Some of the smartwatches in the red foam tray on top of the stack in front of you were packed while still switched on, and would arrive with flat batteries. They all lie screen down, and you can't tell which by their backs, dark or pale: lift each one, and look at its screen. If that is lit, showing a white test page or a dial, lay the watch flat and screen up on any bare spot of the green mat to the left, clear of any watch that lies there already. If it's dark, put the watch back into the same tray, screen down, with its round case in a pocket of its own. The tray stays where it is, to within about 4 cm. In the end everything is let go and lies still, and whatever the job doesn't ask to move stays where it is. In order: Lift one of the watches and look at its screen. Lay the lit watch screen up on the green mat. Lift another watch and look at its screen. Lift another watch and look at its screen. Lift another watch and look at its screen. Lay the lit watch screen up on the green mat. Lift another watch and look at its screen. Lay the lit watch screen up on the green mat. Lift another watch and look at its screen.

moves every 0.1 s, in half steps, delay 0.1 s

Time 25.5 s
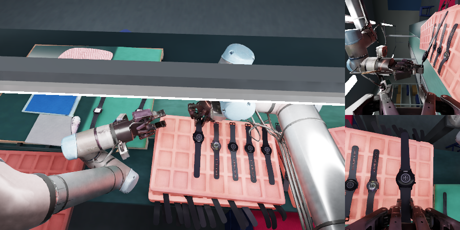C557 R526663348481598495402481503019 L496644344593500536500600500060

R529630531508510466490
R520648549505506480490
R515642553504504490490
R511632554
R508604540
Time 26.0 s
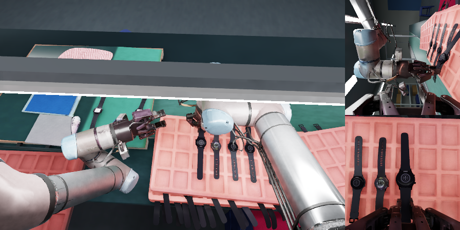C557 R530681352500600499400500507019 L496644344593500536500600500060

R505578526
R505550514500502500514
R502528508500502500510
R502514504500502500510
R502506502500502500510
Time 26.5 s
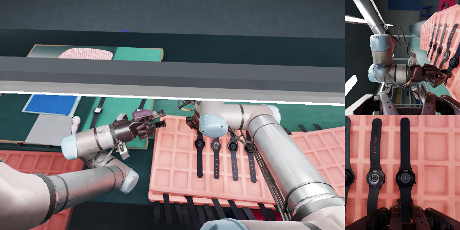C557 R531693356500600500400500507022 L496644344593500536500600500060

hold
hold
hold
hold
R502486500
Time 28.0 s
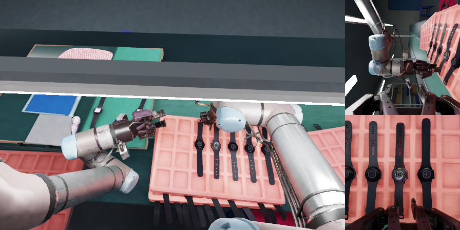C557 R546686357500600500400500509028 L496644344593500536500600500060

R512498499
R506498500
hold
hold
hold
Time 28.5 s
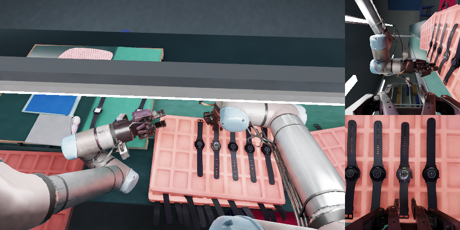C557 R548686357500600499400500509028 L496644344593500536500600500060

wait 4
R502512498500496500500
R504526496500492500500
R504540496500490500500
R504552496500492500500
R504550498
R502544498
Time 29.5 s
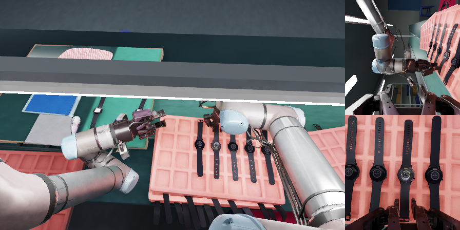C557 R548689357500600500400500505028 L496644344593500536500600500060

R502530498500500500471
R502520500500500500471
R502512500500500500471
R502508500
R502506500500500500481
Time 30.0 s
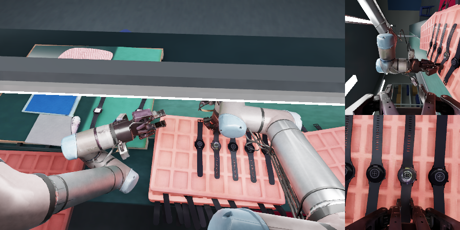C557 R548693357500600500400500504019 L496644344593500536500600500060

R502504500500500500481
R502504500498500500481
R500504500
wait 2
R500486498 L502500500
R500466498 L504500502
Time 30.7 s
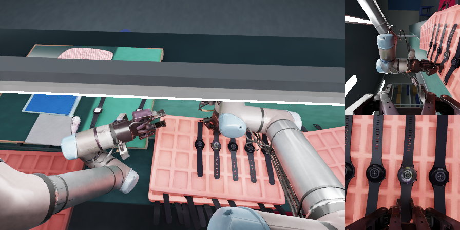C557 R549694357500600500400500504019 L496644344593500536500600500060

R500418500 L512500503500504500500
R500372502 L518500503
R490348504501498512490 L526500505500506500500
R482338505501496522490 L530502503500506500500
R464358508498492546490 L534500504500508500500
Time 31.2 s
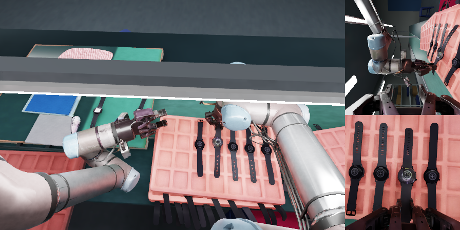C557 R548682357499600499400499504019 L498644345594500535500600500060

R451380512497490566490 L534500504500508500500
R439404515496486584490 L536500504500508500500
R431418517494484594490 L536500504500508500500
R429428521493484600490 L536500504500508500500
R427432521493484604490 L536500504500508500500
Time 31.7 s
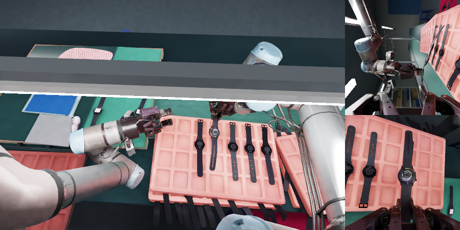C557 R541665358466594495406465498019 L502644346595500532500600500060

R427432523493484606490 L536500504500508500500
R427432525493484606490 L536500504500508500500
R429432525493486606490 L536500504500506500500
R431432527493486606490 L536500504500506500500
R431432527493486606490 L532502504500506500500
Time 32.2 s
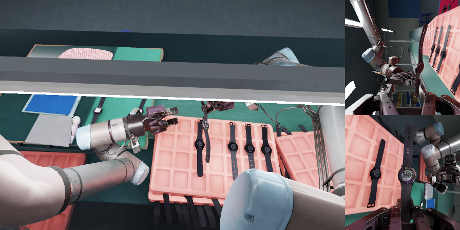C557 R529655360423561485439421493019 L508644346596500528500600500060

R433432527493486606490 L528502503500506500500
R441440525494488594490 L522502501
R447446523494490584490 L516502501
R461460518495494560490 L510500500
R473472515496496542490 L506500500
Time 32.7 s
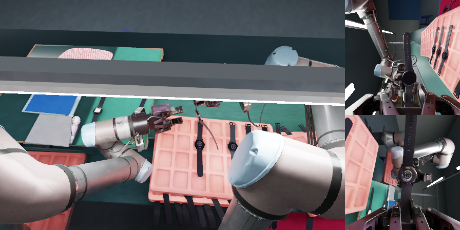C557 R520646363404514476487401494019 L511644347597500526500600500060

R484484511497500524490 L504500498
R490492506499500514490
R494496504500500506490
R496498502
hold
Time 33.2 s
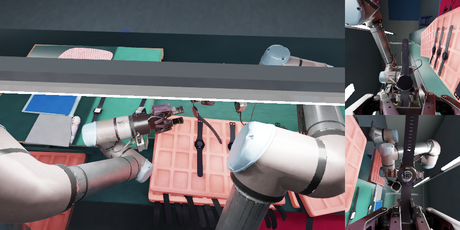C557 R517644364403500475501400495019 L512644347597500526500600500060

hold
hold
hold
R506506496502502492490
R512508493501504484490
R525518483502506462490
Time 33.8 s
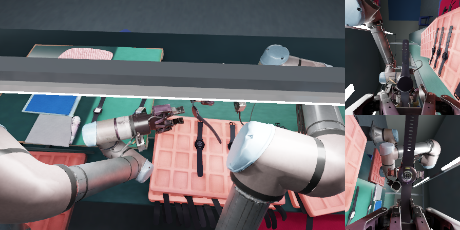C557 R517644365403501475500400495019 L512644347597500525500600500060

R539524476505510442490
R551534468506514422490
R560540463508516410490
R566542463509518401490
R572544463509520397490
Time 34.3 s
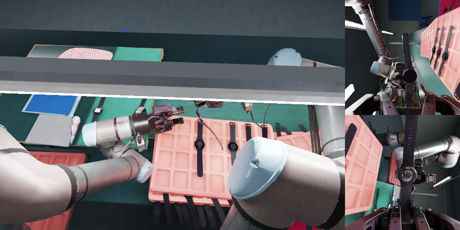C557 R522648361407531479470405493019 L512644347597500525500600500060

R574544462509522395490
R576544462511522393490
R576544460511522393490
R576542460511522393490
R578542460511522393490
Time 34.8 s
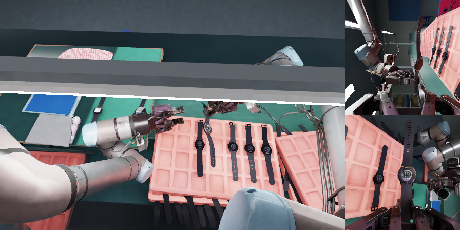C557 R533655354436576489424435494019 L512644347597500525500600500060

R578540460511520393490
R574548464511520399490
R569556467510518407490
R553584485509514430490
R540608502506510450490
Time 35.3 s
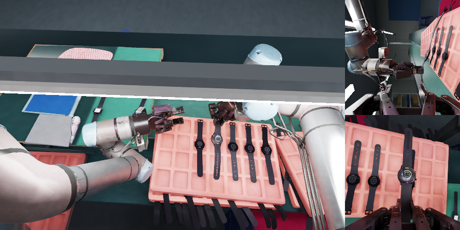C557 R544663349483598497402483500019 L512644347597500525500600500060

R527630529505506470490
R518646547503504482490
R512640551502502492490
R508630550
R506602536
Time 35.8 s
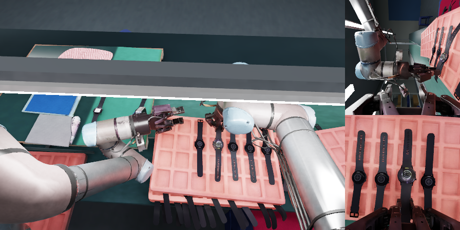C557 R548681353500600500400500503019 L512644347597500525500600500060

R505578522
R503550512498500498514
R502528504498500498509
R502516500498500498509
R502508500500500500509
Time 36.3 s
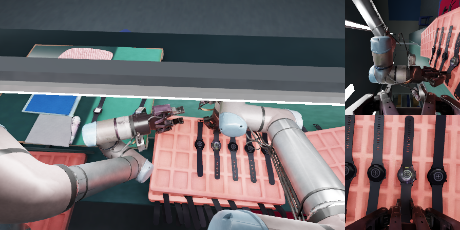C557 R548692357500600500400500503022 L512644347597500525500600500060

R502504498
hold
hold
hold
hold
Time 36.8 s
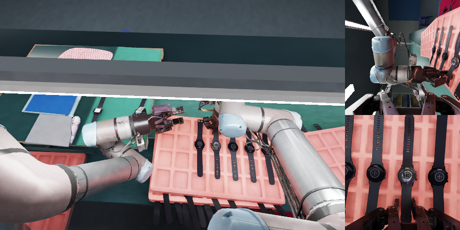C557 R548693357500600500400500503028 L512644347597500525500600500060

hold
R500484502
R500470502
R510452502
R522438501
R562450497500504500500
R598468495500508500500
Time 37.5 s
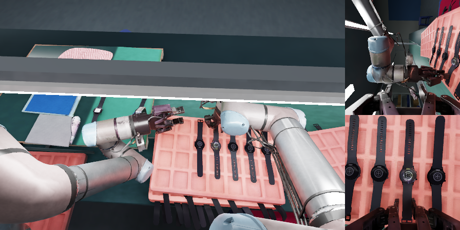C557 R550688356500600500400500503028 L512644347597500525500600500060

R606484495500508500500
R602494495500508500500
R574498495500506500500
R546502496
R524502497
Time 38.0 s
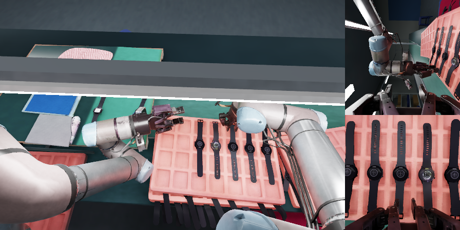C557 R563685356500600500400500507028 L512644347597500525500600500060

R512500499
R506500500
hold
hold
hold
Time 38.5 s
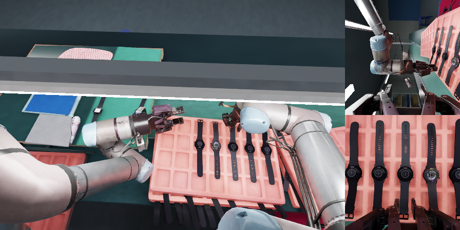C557 R566686356500600500400500508028 L512644347597500525500600500060

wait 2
R500514498500502500500
R502528496500504500500
R502544496
R502556496
R502552496
R500546498
R500532498498502500472
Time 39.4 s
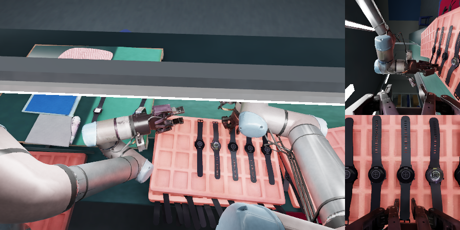C557 R566691355500600500400500509028 L512644347597500525500600500060

R500520498498502500472
R500512500498500500472
R500506500
R500504500500500500481
R500504500500500500481
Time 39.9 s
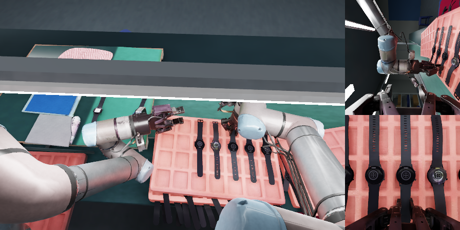C557 R566694355500600500400500510019 L512644347597500525500600500060

R500504500500500500481
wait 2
R500486500
R500468498
R500420498
R498372500
R486348503498498510490
R474338505499496522490
R446360511496492546490
